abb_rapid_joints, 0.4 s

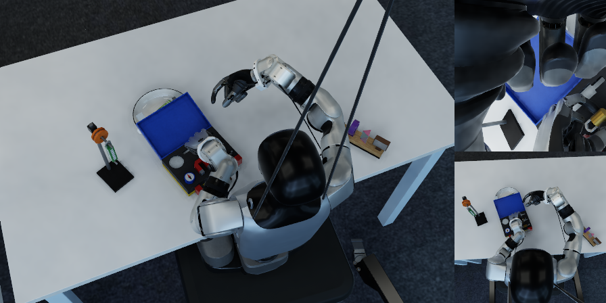R joints -77 -30 50 31 38 48 51, 335 39 233, -45 89 -2, 75 37 -54, 42, tips -38 67 132, -37 123 131, -32 75 77, -47 78 73, -57 80 60. L joints -17 6 -35 -6 85 65 -61, 320 71 48, 10 -50 -86, 90 41 -13, 15, tips 14 82 129, 12 110 128, 14 82 77, 29 84 75, 42 84 66. Camera -418 243 1305, 49 -14 -86, -28 -96 0
T_ROB_R: MoveAbsJ [-76.5,-29.9,49.8,30.8,38.1,48.4,51.3], vmax, fine, tool0;
T_ROB_R: g_MoveTo 42.4;
T_ROB_R: Set_thumb [-38.2,67.4,132.0];
T_ROB_R: Set_index [-36.7,123.2,130.5];
T_ROB_R: Set_middle [-32.5,75.1,77.3];
T_ROB_R: Set_ring [-47.2,77.9,73.0];
T_ROB_R: Set_little [-56.9,80.5,59.7];
T_ROB_L: MoveAbsJ [-17.4,5.8,-35.0,-6.0,85.4,65.3,-61.1], vmax, fine, tool0;
T_ROB_L: g_MoveTo 15.4;
T_ROB_L: Set_thumb [14.4,81.6,129.1];
T_ROB_L: Set_index [12.0,110.4,128.2];
T_ROB_L: Set_middle [13.9,81.8,76.6];
T_ROB_L: Set_ring [29.1,83.9,74.7];
T_ROB_L: Set_little [42.4,84.4,66.2];

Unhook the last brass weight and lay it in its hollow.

T_ROB_R: g_MoveTo 45.1;
T_ROB_R: Set_thumb [-38.4,68.1,131.7];
T_ROB_R: Set_index [-36.8,122.9,130.5];
T_ROB_L: MoveAbsJ [-17.7,5.0,-36.1,-7.0,86.0,64.9,-60.7], vmax, fine, tool0;
T_ROB_L: g_MoveTo 0.0;
T_ROB_L: Set_thumb [14.4,81.5,129.1];
T_ROB_L: Set_index [12.0,110.0,128.1];
